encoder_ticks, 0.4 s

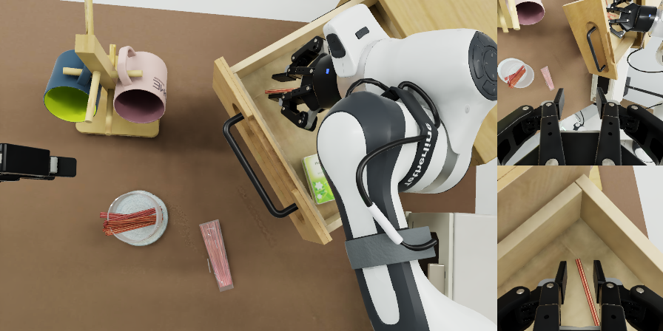R joints -13 36 21 -67 18 110 -82, 755 -245 249, 11 50 -86, 99 -15 4, 29. L joints -7 10 -15 -83 -42 106 -13, 595 32 423, 4 -72 -69, 4 -69 72, 45. Camera 553 -140 1010, 10 -8 -99, 5 -99 9
1896,2456,2289,1287,2251,3298,1117,29,1971,2165,1873,1105,1574,3252,1897,45

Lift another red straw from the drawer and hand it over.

1903,2462,2282,1288,2241,3305,1115,30,1971,2165,1873,1105,1574,3252,1897,45
